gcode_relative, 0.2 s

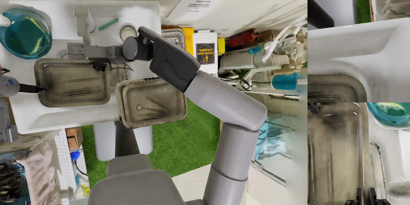R 459 111 75, -4 59 -80, 100 -4 -7, 14. L 356 304 76, -17 -11 -98, 3 99 -11, 16. Camera 397 20 738, -17 -21 -96, -4 -97 22

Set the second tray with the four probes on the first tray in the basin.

T1 G91 G1 X0.9 Y-0.9 Z-12.5 A0.0 B0.0 C0.0 S0.0
T2 G91 G1 X0.2 Y-0.5 Z-11.9 A0.0 B0.0 C0.0 S0.0
